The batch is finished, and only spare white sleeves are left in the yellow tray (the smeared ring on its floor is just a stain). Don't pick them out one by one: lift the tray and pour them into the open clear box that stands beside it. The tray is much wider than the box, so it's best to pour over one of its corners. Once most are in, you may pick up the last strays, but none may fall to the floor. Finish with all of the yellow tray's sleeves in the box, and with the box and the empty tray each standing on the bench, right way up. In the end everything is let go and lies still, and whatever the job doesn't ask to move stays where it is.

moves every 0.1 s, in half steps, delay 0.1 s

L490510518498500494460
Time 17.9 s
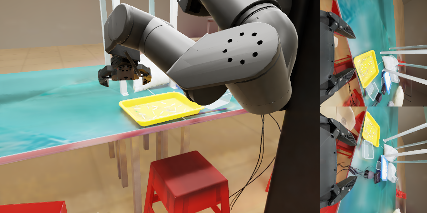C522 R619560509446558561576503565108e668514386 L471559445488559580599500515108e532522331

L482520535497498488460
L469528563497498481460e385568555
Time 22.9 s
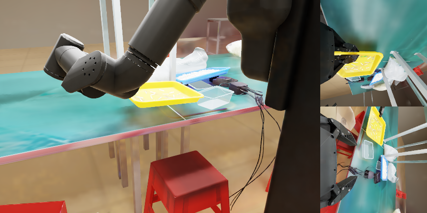C522 R619560509446558561576503565108e668514386 L466581491538567564566432533011e474538388

L538388559508500516490e469472501
L544404565505500518490e459464503
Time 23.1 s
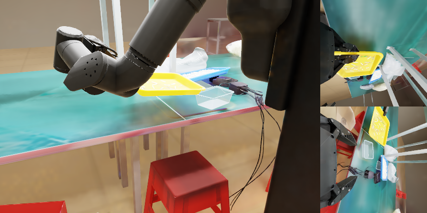C522 R619560509446558561576503565108e668514386 L469569496534568565569435531011e473537390

L562426567501502521490
L571434578503502519490
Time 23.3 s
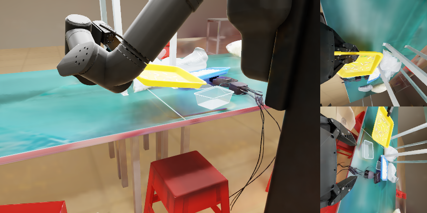C522 R619560509446558561576503565108e668514386 L475560504526571565575442532011e469534392

L569444574506504517490
L563456569505504516490
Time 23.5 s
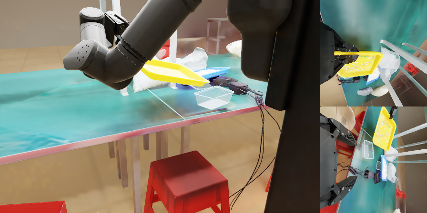C522 R619560509446558561576503565108e668514386 L482555512523572566579447530011e470534398

L544472550503500512490
L534476535505500508490
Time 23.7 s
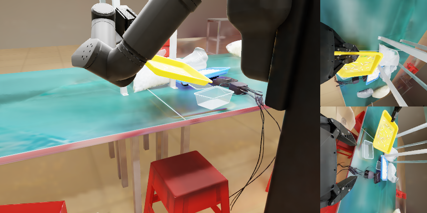C522 R619560509446558561576503565108e668514386 L485553516520573566581450530011e471534402

L516486518
L507488507
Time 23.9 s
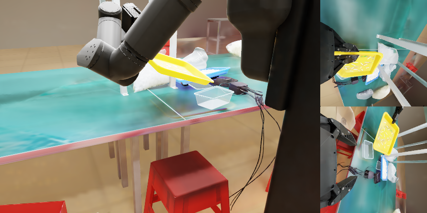C522 R619560509446558561576503565108e668514386 L488552519518573567583453530011e472534405

L498492504e493492500
L498492504
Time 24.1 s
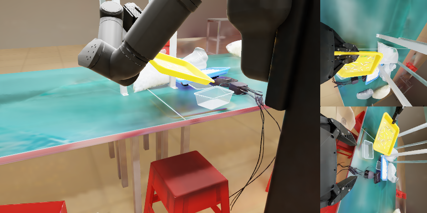C522 R619560509446558561576503565108e668514386 L489552519518572567583452530011e472534405

L498492501
L499492503
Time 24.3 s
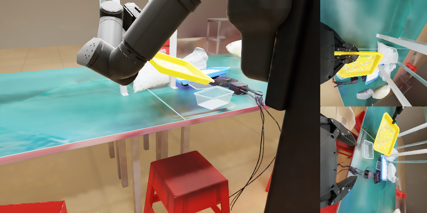C522 R619560509446558561576503565108e668514386 L489551519518572567583453530011e471534405

L498494501
hold
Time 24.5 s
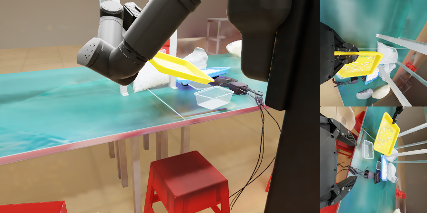C522 R619560509446558561576503565108e668514386 L489551519517572567583453530011e471534405

hold
hold
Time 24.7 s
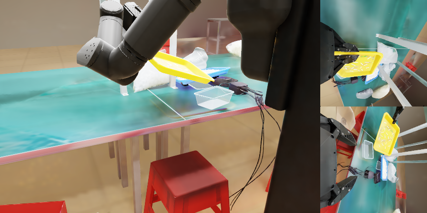C522 R619560509446558561576503565108e668514386 L489551519517572567583452530011e471533406

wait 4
L508480516501508509490
L516460532500514519490
L517462534503514519490
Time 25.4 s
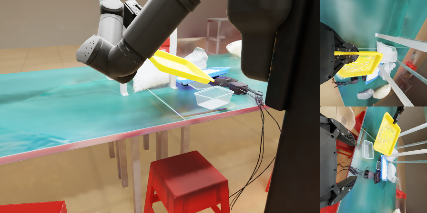C522 R619560509446558561576503565108e668514386 L489548521516573567586456527011e470532408

L517474527504512514490
L512488516502508511490
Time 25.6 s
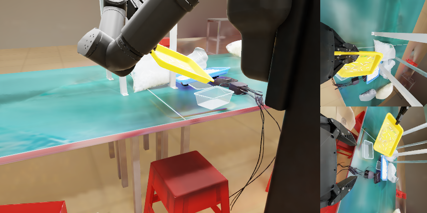C522 R619560509446558561576503565108e668514386 L491544524515572567589461522011e469529413

L511490514501506509490
L509494511501506509490
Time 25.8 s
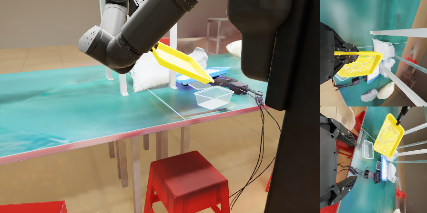C522 R619560509446558561576503565108e668514386 L493542526515572567591464519011e469528415

L509496511500506507490
L508498509500504504490
